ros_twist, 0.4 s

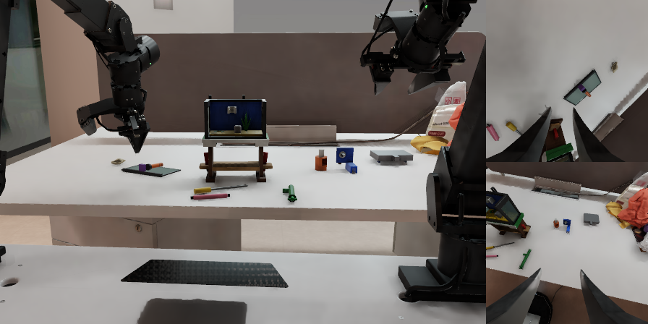R 316 -290 212, 75 15 -64, 19 -98 0, 59. L 410 213 90, 38 6 -92, 83 41 37, 32. Camera -474 -85 264, 97 8 -23, 8 -100 0

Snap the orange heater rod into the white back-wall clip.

right_twist: {linear: {x: 0.000, y: 0.000, z: 0.000}, angular: {x: 0.00, y: 0.00, z: 0.00}}
right_gripper: {position: 0.060}
left_twist: {linear: {x: 0.185, y: 0.016, z: -0.033}, angular: {x: -0.54, y: 0.39, z: 1.24}}
left_gripper: {position: 0.033}
